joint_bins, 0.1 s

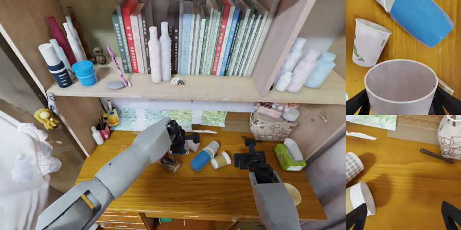R joints 6 -9 -1 97 -1 -39 -1, 593 -299 134, 78 -10 -61, -1 -99 15, 89. L joints 36 21 -51 -74 -30 29 64, 636 8 133, 17 -30 -94, -98 3 -18, 70. Torso joints -170. Base. Camera 155 60 872, 69 -1 -72, 0 -100 0

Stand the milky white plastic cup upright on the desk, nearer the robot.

128 128 128 128 128 128 128 251 121 129 136 119 133 129 122 193 128 128 128 128
